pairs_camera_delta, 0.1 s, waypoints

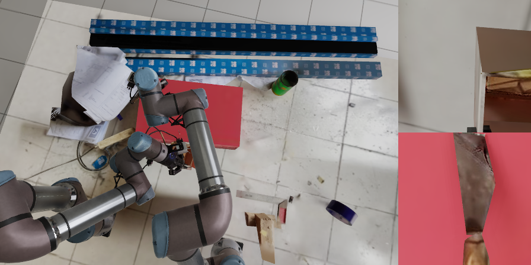R -199 -185 1052, -9 -4 100, -83 55 -5, 24. L -68 154 1069, 51 40 77, 18 -92 36, 5. Camera 1211, 0 -18 -98

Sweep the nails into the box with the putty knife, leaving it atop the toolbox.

R: position x=+19 y=+22 z=-6 rotation rx=+0.1 ry=+0.4 rz=+1.9 grip=-24 | L: position x=+0 y=-3 z=+0 rotation rx=+0.5 ry=+0.0 rz=-0.3 grip=-5
